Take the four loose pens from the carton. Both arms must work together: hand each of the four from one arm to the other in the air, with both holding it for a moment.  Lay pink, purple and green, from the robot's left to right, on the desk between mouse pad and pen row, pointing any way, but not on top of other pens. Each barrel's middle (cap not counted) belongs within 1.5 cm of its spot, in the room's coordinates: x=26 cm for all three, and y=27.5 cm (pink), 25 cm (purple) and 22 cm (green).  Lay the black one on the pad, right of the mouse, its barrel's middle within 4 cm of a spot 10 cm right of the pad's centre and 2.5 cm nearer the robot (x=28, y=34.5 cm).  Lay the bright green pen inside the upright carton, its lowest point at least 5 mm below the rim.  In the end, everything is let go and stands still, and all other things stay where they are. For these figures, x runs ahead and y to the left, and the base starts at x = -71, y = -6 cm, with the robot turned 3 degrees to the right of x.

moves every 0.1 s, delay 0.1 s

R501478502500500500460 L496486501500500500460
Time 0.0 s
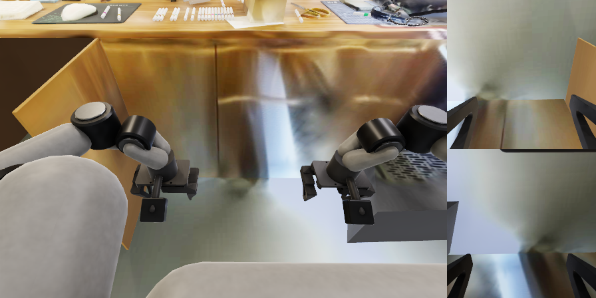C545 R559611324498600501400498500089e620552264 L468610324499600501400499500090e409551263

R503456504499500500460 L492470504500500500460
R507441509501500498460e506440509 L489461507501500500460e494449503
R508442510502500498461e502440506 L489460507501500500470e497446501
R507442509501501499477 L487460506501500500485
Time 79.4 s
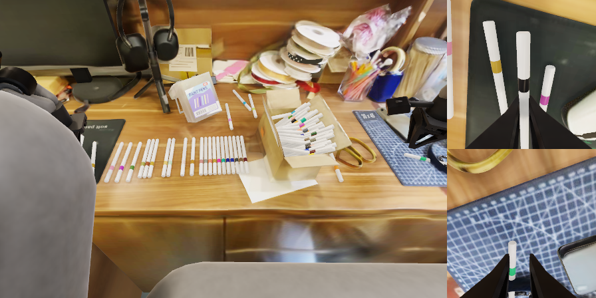C546 R622605352497600501534500594019e613523267 L406606346500600499404500471008e413535275

R506502494499502498500e501499497
R502500497
R501501498
R501500498
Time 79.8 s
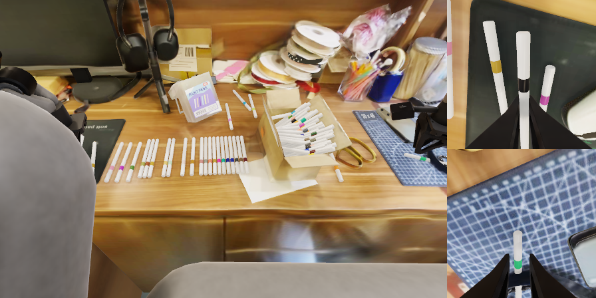C546 R624606350499600500537500593019e613523266 L406606346500600499404500471008e413535275

R501500498
R501500498
hold
hold
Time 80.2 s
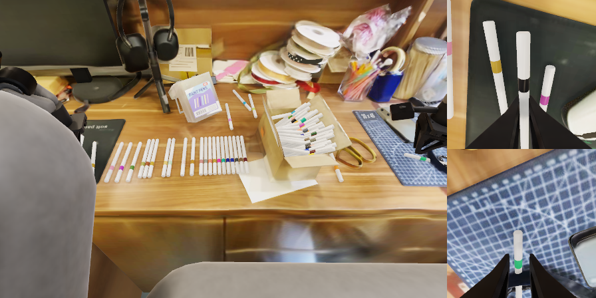C546 R624606350499600500537500593019e613523266 L406606346500600499404500471008e413535275

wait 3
R501502499 L500502500
R501504499 L500505500
R501505499 L501506500
R501505500 L501508499
R501505501 L502506500
R501505502 L502505501
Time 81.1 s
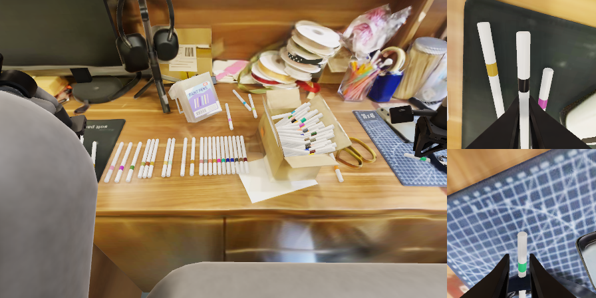C546 R624608349499600499538502593019e613524266 L405608346500600498404499471008e413536275

R500503502 L502504501
R501503502 L501505501
R501504502 L501505501e501496500
R501505502 L501505501e501496500
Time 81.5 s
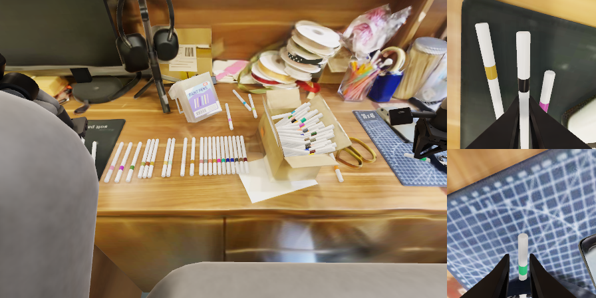C546 R624609348499600499538501593019e613524266 L406610346500600498404499471008e413536275

R501505502 L502503502
R500505503 L500502503
R500504503 L500504502
R499504503 L500503502
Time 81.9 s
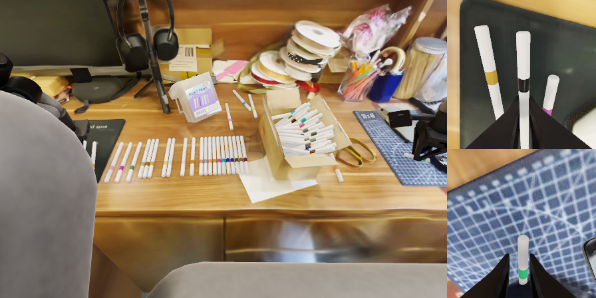C546 R625611348499600499538502593019e613525266 L406611346500600498404499472008e413536276

R500504503 L501504501
R500503503 L502503501
R499502502 L501502501
R499500503
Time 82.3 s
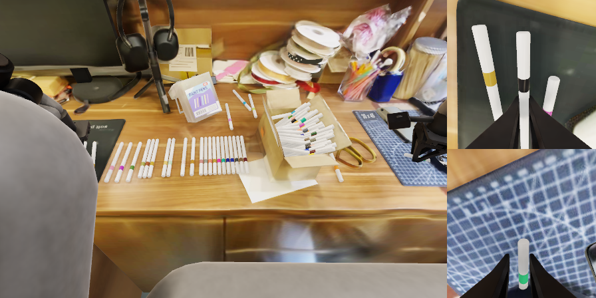C546 R625612348499600499538502593019e613525267 L406612346500600498404499471008e413537276

R499500503
R500500503
R499500503
R500500502
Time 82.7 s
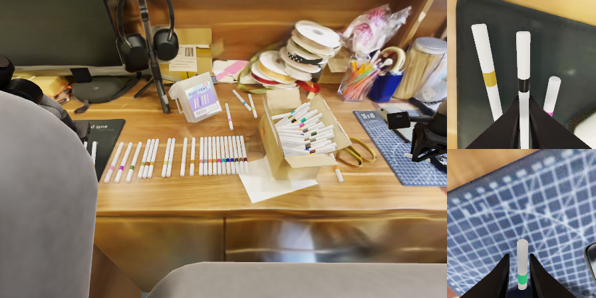C546 R625612349499600499538501593019e613525267 L406612346500600499404499471008e413537276

hold
hold
hold
R500499501500500500482 L500500500500500500514
R500499501500499500482 L500500500500500500511
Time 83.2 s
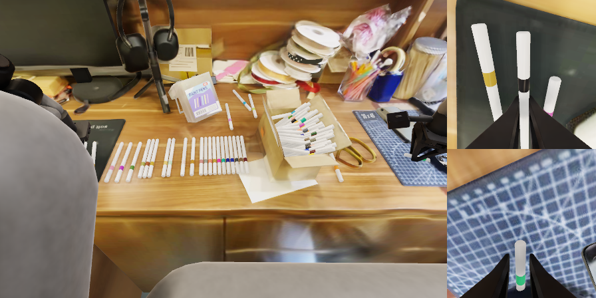C546 R625612349499600500537501593014e613525267 L406612346500600499404500471009e413537276

R499499500500499500492 L500499500500500500509
R500500499500500500492
R500499499500500500492
hold
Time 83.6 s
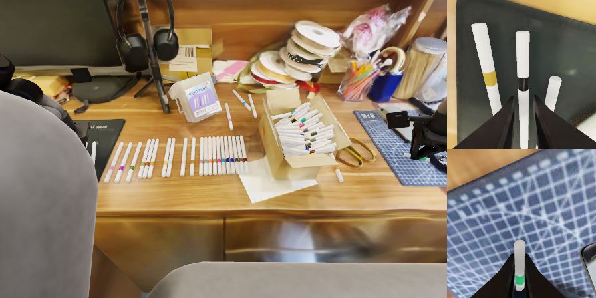C546 R625612349499600500537500593009e613525267 L406612346500600499404500471019e413537276

R496497501 L500497499
R492495503501500502492 L500494499
R488495504501500503492 L500493500
R485494505501500503492 L499491500
R483495506501500503492 L499491499
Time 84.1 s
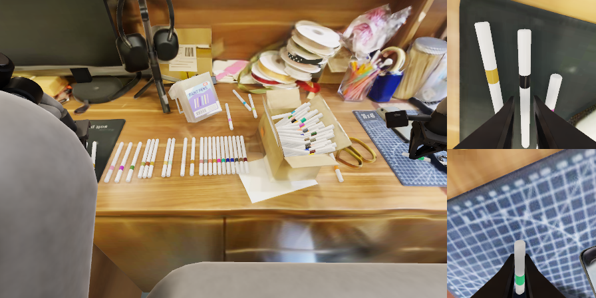C546 R623612350498600500537501593009e613525267 L406611347500600499404500471019e413536276

R482495507501500503492 L499491498
R488496505 L498494497
R488495505501499502492 L498493498
R486495506501500503492 L499493497
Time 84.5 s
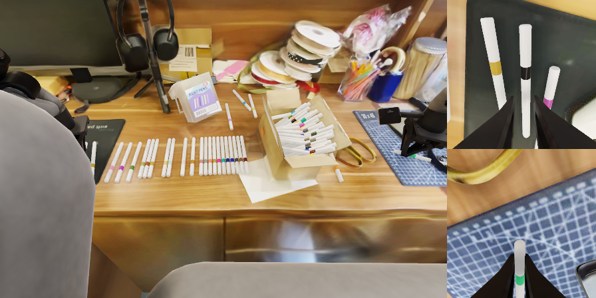C546 R618611351496600501537501593009e613525268 L406609347500600500404500471019e414534276

R482495507502500504492 L499490498e503487499
R482494508502499503492 L499490498e503487500
R485495507501499502492 L499489501
R484495507501500503492 L499488502
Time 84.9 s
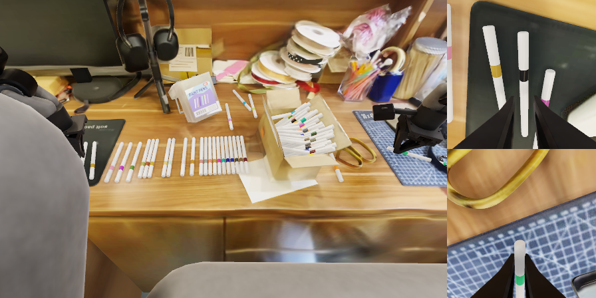C546 R614610353493600502537501593009e613525269 L406606346500600498404499471019e414531276

R483494506501500504492 L499490500
R483493506502500504492 L500490498
R483493507502500504492 L501489499
R483487508502500503492 L500485499
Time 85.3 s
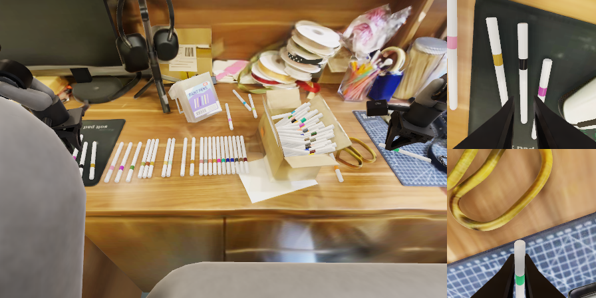C546 R608609355488599503537501593009e612526269 L406602346500600499404499471019e415529276

R482481508501500503492 L499481499
R487479506 L501483499
R493482502 L501488500
R493480498500491500492 L500488498500500500505
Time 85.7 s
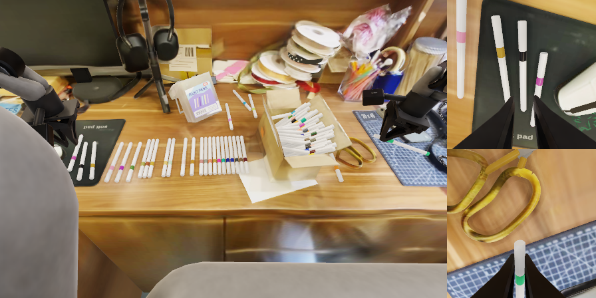C546 R604603358486599505537500593009e612524270 L406597346500600500404499471019e416526276

R489474496501483499492 L499485498500500500505
R487471496502480498492 L500482499e507485502
R486473495501481498492 L498481499e508485503
R481479493500481498492 L501480502
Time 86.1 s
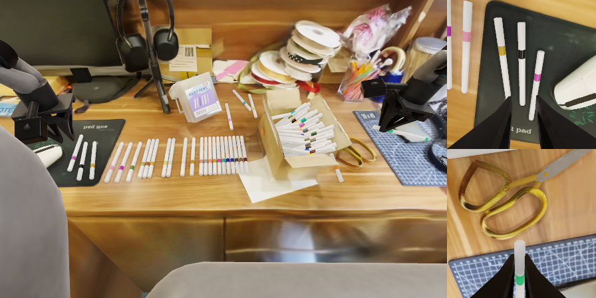C546 R598594357485599504516498599009e612521268 L406592346500600499404500470023e417522276

R479482492501480498492 L501479502
R478482492501480498492 L501482499
R479483492500480498492 L501483499
R479483492500480498492 L503482499
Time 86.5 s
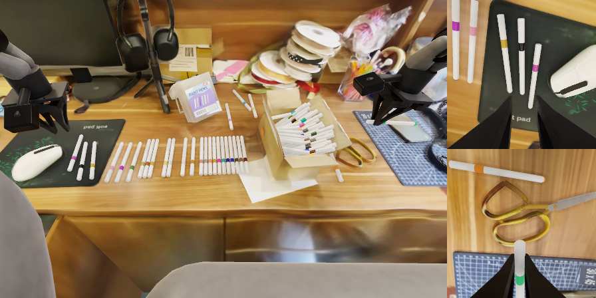C546 R589587355487599502487497599009e611518266 L406585346499600500404499471023e419518276

R478483492501480498492 L504482498
R477482494501480498492 L505481497
R477482494501480498492 L505481497
R477483494501480498492 L506481497
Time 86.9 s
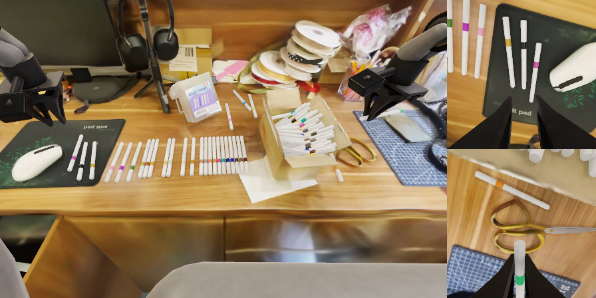C546 R581581352489599499461496592009e611516266 L407579345500600499404499471023e422514276

R474483493501479498492 L507481497
R475482494501480498492 L506480497
R476482494501480498492 L506480497
R476483494502480498492 L506480497
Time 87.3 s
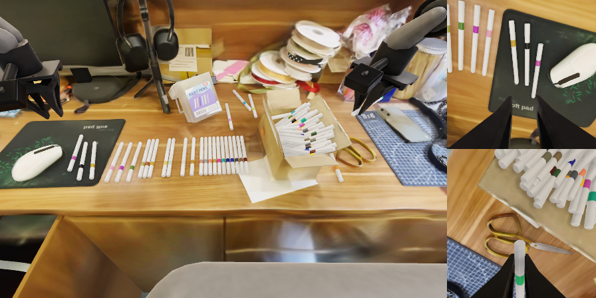C546 R571575350491600498437496577009e610515267 L410573344500600499404499471023e424510275

R475483493501479498492e491491507 L507481497e515482499
R476483493501479497492e490489509 L508480498e518481501
R476480495502480498492 L507478499
R476480495502480498492 L508478499
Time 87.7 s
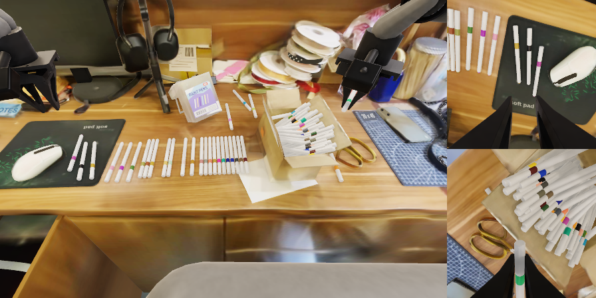C546 R561570347495600498417497555009e607514271 L412567342500600499405500470023e430504275

R476483494501480498492 L506479497
R476484494500480498492 L506480497e522485503
R476483494501480499492e484487511 L507479499e522486503
R476483495501481499492e481483510 L508478501
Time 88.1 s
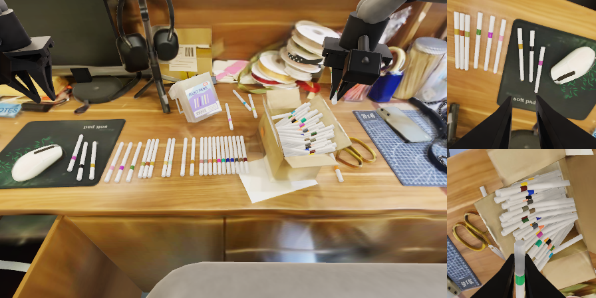C546 R552564345498600498404498529009e604513275 L414561341500600498405500470023e437499275

R474479495502480499492 L508479500
R473478495502480499492 L506481497
R475483494501480498492 L505481496
R486490497501488499492e486489506 L504486498
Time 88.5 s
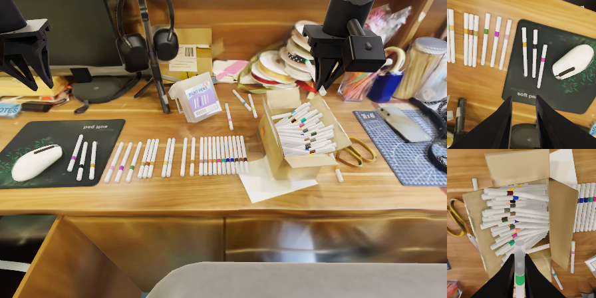C546 R543557343499600499400499501009e598509280 L417555340500600499404500471023e442495275

R495495499501496499492e492491500 L502492499
R500497500 L500497499
R500498501 L500498499
L500499498
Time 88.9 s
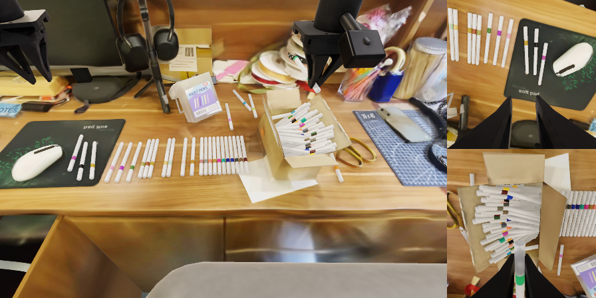C546 R540556342500600500400500494009e595507281 L418552341500600500404500471023e444494275

R501498500 L499498498
L499498499
hold
hold
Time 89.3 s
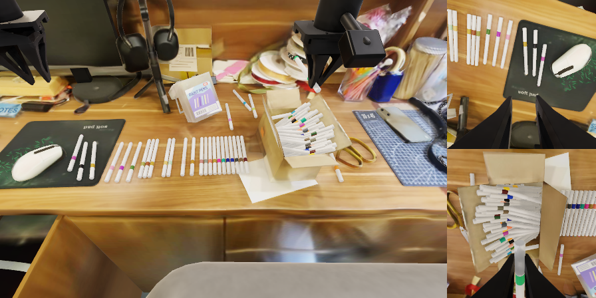C546 R540555342500600500400500494009e595507281 L417552340500600500404500471023e444494275

hold
R501508501e501503502
R502529501499501499492e504511505
R502554501e508522508
R502574497497501500492e511531510
